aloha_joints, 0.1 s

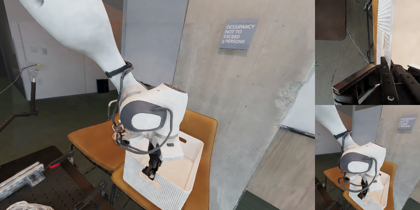R joints -29 15 -3 -130 7 143 44, 453 -277 141, 1 8 -100, 99 12 2, 5. Camera 157 -441 541, 80 51 -33, 57 -81 14
[-0.513, 0.259, -0.060, -2.265, 0.117, 2.490, 0.770, 0.06]

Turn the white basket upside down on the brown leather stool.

[-0.497, 0.112, -0.064, -2.190, 0.019, 2.232, 0.787, 0.00]
